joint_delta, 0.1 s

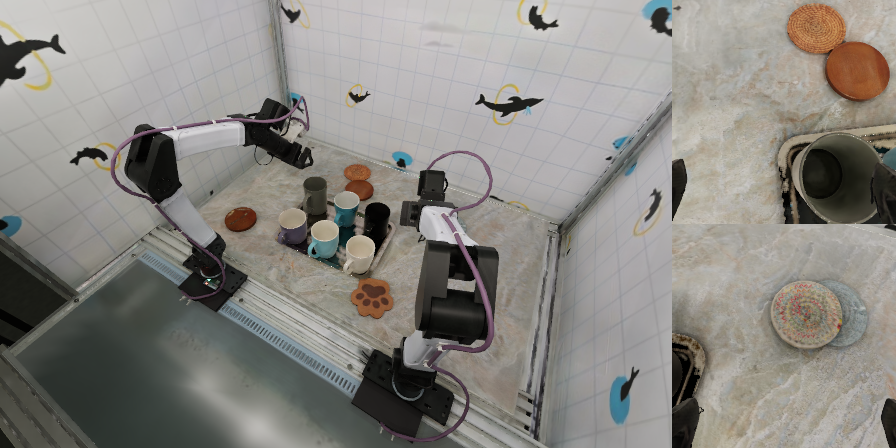R joints 21 85 58 -20 11 1, 393 -189 158, 70 6 -71, 22 -97 13, 96. L joints -8 82 65 -31 1 -1, 393 255 200, 67 -9 -73, -11 -99 3, 96. Camera -249 -264 783, 58 34 -74, 51 -86 0

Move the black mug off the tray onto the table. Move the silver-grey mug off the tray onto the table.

R553614709257441453500 L466618691244491503500
